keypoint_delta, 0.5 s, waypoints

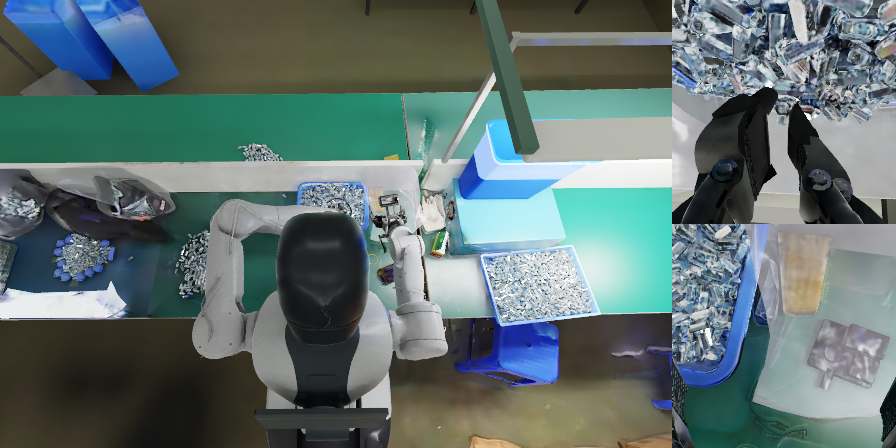R 193 1130 504, -16 59 79, 98 2 18, 121. L 0 1172 535, 12 79 60, -98 1 19, 6. Camera 1319, 0 93 37, 100 0 0

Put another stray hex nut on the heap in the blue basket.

L504512498504500500493500503
